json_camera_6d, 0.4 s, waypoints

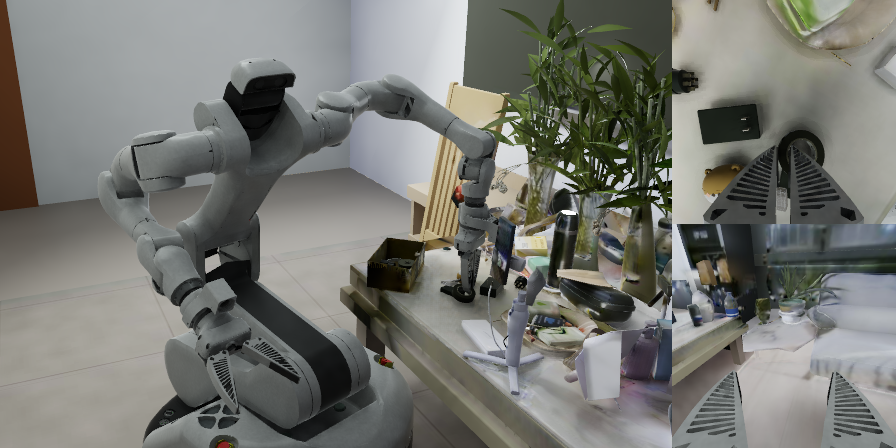R -121 289 1167, 62 59 -52, -75 23 -62, 119. L 372 171 1892, 0 94 35, -60 28 -75, 15. Base. Camera 846, 0 -94 -34
{"right": {"position": [-0.121, 0.289, 1.167], "rotation": [0.250, -0.771, -0.585, -0.746, 0.232, -0.624], "gripper": 0.119}, "left": {"position": [0.372, 0.171, 1.892], "rotation": [0.800, 0.209, -0.563, -0.601, 0.277, -0.750], "gripper": 0.015}, "base": [0.000, 0.000, 0.000]}

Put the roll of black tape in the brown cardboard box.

{"right": {"position": [-0.121, 0.289, 1.167], "rotation": [0.250, -0.772, -0.585, -0.746, 0.232, -0.624], "gripper": 0.119}, "left": {"position": [0.372, 0.157, 1.887], "rotation": [0.806, 0.206, -0.554, -0.591, 0.270, -0.760], "gripper": 0.009}, "base": [0.000, 0.000, 0.000]}
